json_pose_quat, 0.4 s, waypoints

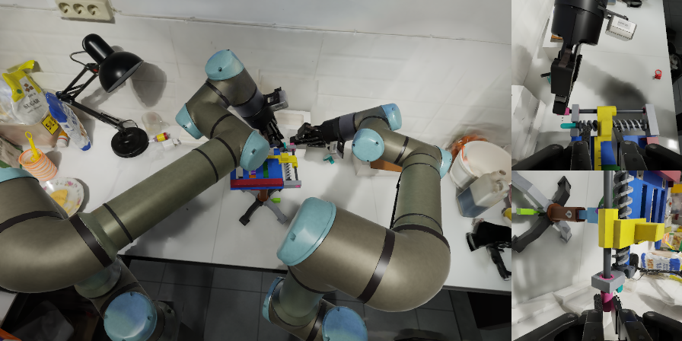R 552 -143 282, 18 77 -60, -11 63 77, 12. L 475 -85 368, 8 -48 -88, -99 -10 -3, 25. Camera -96 -38 1053, 56 2 -83, 6 -100 2
{"right": {"position": [0.552, -0.143, 0.282], "rotation": [0.109, -0.012, 0.896, 0.431], "gripper": 0.012}, "left": {"position": [0.475, -0.085, 0.368], "rotation": [0.155, 0.716, -0.652, 0.196], "gripper": 0.025}}

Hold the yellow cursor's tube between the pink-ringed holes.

{"right": {"position": [0.548, -0.145, 0.281], "rotation": [0.108, -0.011, 0.896, 0.431], "gripper": 0.000}, "left": {"position": [0.475, -0.084, 0.368], "gripper": 0.026}}
